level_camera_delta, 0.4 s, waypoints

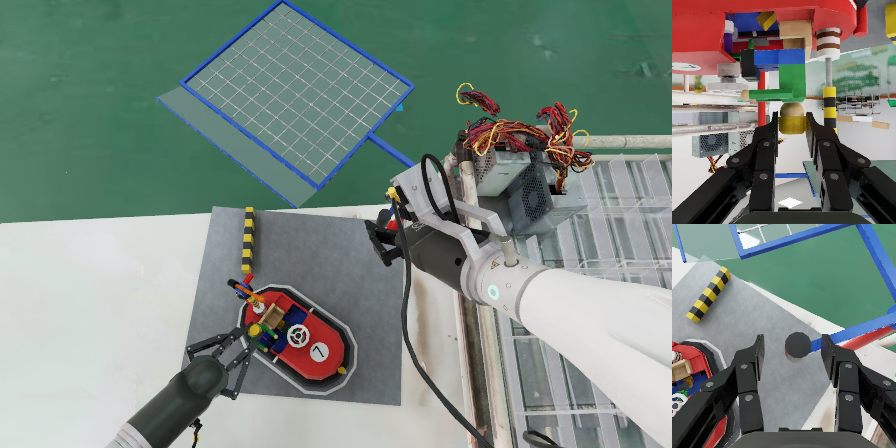R 96 589 227, -33 77 55, 85 0 52, 47. L -122 774 70, 57 45 69, -77 -1 64, 22. Camera 918, 4 94 34, 100 -4 0

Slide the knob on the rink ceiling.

R498505504501500500455 L500500500500500500478
